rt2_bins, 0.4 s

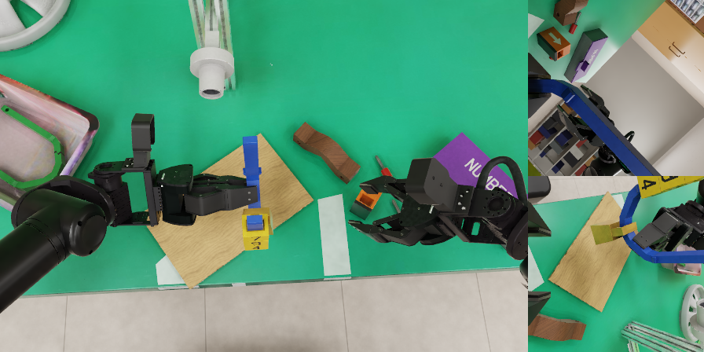R 433 -160 163, 29 71 -64, 93 -37 1, 57. L 467 16 160, 1 -100 0, -71 -1 70, 12. Camera 207 4 978, 33 -1 -94, -4 -100 0

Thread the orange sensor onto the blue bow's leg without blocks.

0 137 107 100 129 127 110 109 128 128 128 128 128 128 255
